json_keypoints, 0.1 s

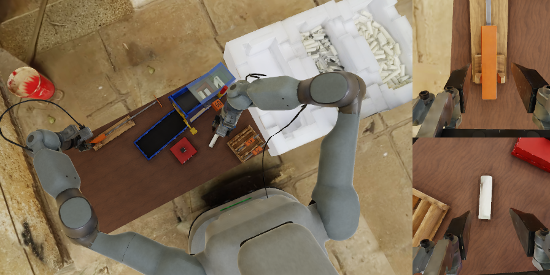R 375 -48 264, -24 36 -90, 69 71 10, 43. L 568 497 254, 4 -20 -98, -98 -20 0, 43. Camera 275 58 1493, 8 -4 -100, -38 -92 0
{"right": {"points": [403.3, -91.0, 372.4, 352.8, -70.9, 260.8, 396.8, -25.6, 267.1]}, "left": {"points": [562.9, 521.3, 371.9, 536.7, 490.7, 254.5, 598.4, 503.1, 254.4]}}

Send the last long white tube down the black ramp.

{"right": {"points": [405.1, -89.1, 364.2, 351.6, -69.2, 253.9, 397.8, -24.8, 258.2]}, "left": {"points": [562.9, 521.1, 371.9, 536.5, 490.4, 254.6, 598.8, 502.9, 254.5]}}
